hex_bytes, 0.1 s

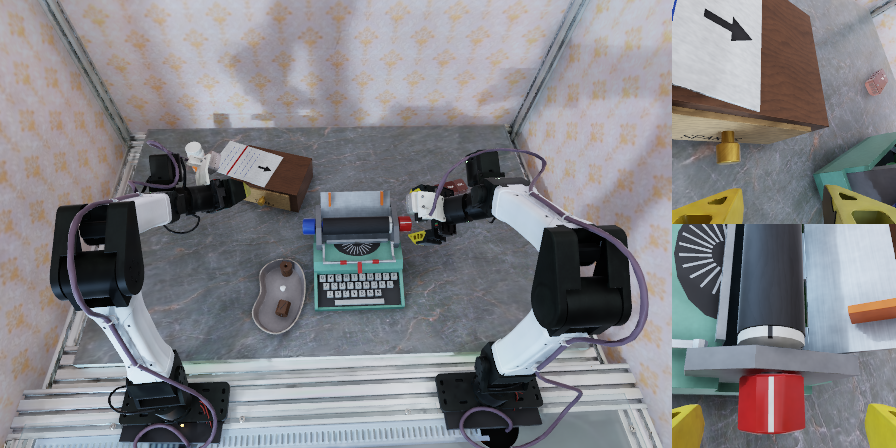R 180 735 510, -70 67 25, -4 -39 92, 69. L -210 749 589, 73 46 51, 64 -71 -28, 30. Camera 866, 1 83 56, 100 -1 0

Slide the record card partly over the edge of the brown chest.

7F37CF80C79E7F27A43FF83178A7D57E3881745AF6
